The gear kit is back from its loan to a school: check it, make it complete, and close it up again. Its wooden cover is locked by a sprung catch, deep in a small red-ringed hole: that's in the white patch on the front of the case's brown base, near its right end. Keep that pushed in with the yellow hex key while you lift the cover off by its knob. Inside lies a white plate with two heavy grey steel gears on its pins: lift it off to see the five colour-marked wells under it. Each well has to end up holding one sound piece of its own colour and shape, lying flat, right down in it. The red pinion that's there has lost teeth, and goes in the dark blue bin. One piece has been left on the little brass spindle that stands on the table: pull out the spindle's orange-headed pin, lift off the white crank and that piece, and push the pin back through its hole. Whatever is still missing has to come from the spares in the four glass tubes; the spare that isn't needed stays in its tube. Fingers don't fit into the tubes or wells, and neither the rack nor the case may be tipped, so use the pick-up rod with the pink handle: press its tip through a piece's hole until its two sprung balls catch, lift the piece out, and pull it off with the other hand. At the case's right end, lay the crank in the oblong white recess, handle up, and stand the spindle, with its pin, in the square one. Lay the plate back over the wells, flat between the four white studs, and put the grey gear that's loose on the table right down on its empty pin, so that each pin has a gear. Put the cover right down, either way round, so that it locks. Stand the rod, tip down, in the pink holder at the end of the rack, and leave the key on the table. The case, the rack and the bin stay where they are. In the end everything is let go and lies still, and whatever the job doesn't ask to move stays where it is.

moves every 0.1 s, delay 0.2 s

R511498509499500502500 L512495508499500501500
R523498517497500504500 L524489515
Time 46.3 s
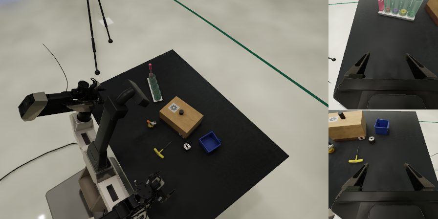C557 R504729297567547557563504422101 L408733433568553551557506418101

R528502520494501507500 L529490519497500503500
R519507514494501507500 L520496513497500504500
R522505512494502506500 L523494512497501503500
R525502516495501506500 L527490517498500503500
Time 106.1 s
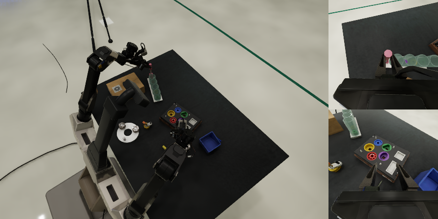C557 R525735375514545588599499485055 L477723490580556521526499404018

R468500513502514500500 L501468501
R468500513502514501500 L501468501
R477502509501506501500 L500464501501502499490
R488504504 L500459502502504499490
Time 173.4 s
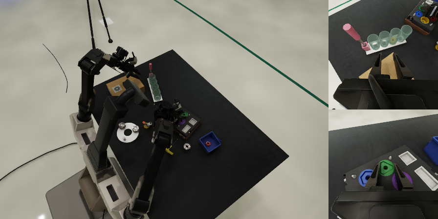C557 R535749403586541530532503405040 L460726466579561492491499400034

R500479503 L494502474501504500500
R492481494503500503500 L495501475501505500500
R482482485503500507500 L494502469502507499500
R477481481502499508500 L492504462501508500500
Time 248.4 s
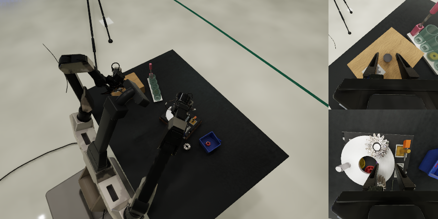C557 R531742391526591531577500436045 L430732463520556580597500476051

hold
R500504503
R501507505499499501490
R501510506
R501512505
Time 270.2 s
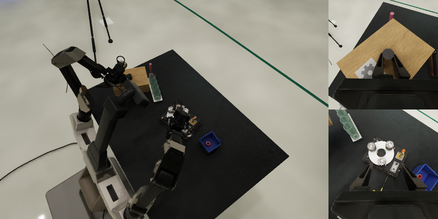C557 R522719377517564575597502476080 L447711452544557569583502445026

R513492462503495498500 L534496479499509498490
R513494462503496498500 L535497478499510498490
R513496462503496498500 L534498478499510498490
R512498464502496498500 L532498479499509498490
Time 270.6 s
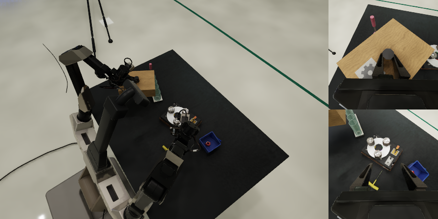C557 R526716363510560579599502486080 L459710444554557562574502433026

R509499476 L522498486499505498490
R507499481501499499500 L511498494
R505499482502497499500 L504496499
R507501481 L503495500
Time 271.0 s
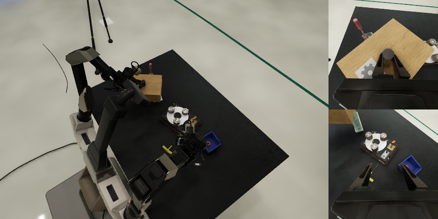C557 R530715352506557582600500492080 L469710437561557555566502425026

R505500485500499499500 L503496499
R503500488 L502496499
R504500490500499500500 L502496500
R503500492 L502497501
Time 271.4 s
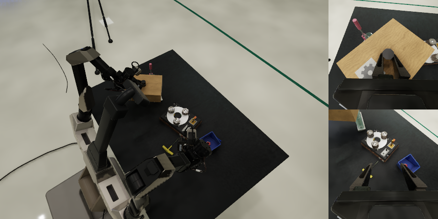C557 R532715346504556583600500495080 L469710437561557555566502425026

R503500492500499500500 L501498500
R503499493
R503500493501500499500
R502500496
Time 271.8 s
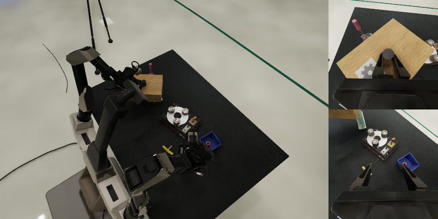C557 R532715342502555583600500497080 L470709437561557555566501425026

R501501498
hold
hold
L513500493500505500490
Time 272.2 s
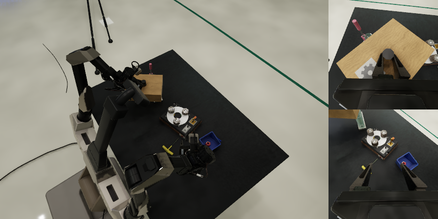C557 R533715341502555584600500497080 L470709437561557555566501425026

L527501486500509500490
L532503483500509500490
L533507481500510501490
L534507480500511501490
L531505482500509501490
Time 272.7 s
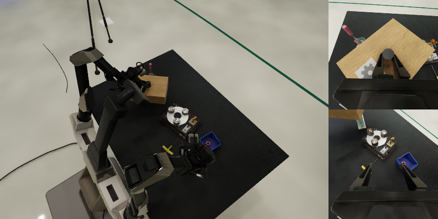C557 R533715341503555584600499497080 L479709432567556549559500419026

L531506482501509501490
L532507479501511502490
L529507480500510502490
L529507480500510501490
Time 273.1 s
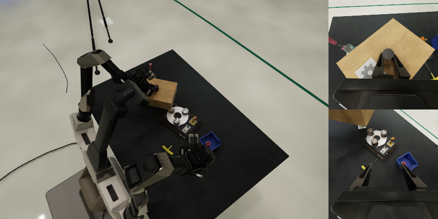C557 R533715341503555584600499497080 L491710425573556539547500412026

L530507478500510501490
L528507480500509501490
L528508478500510501490
L529508477500511501490
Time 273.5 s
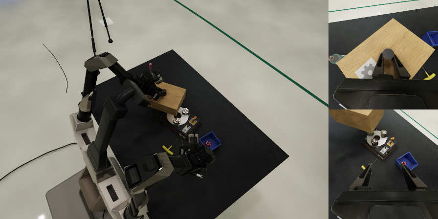C557 R533715341503555584600499497080 L503711418577556529535500406026

L527507479500510501490
L526508478500509501490
L526508477500509501490
L524508478500509501490
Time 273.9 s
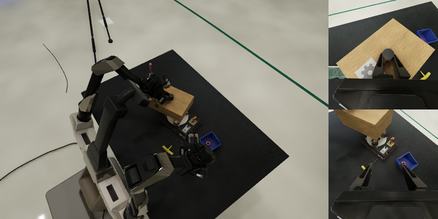C557 R533715341503555584600499497080 L513713410580557519522500403026

L515506486501506501490
L512505488501505501490
L511504488500505500490
L511503488499505500490
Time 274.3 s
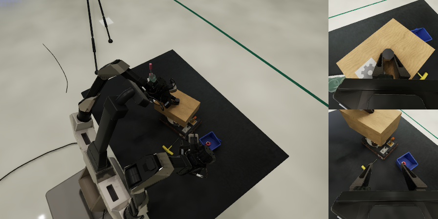C557 R533715341503555584600499497080 L521715403581557512513501401026

L509504490500504501490
L508503492500504501490
L507503492500504500490
L506503493500503500490
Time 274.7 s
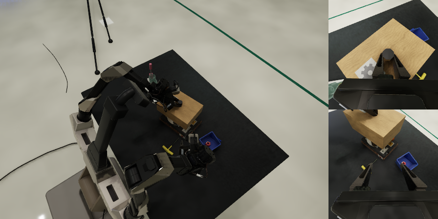C557 R533715341503555584600499497080 L525715400582557507508500400026

L506502493
L506502493500503500490
L504502494500503501490
L502502497
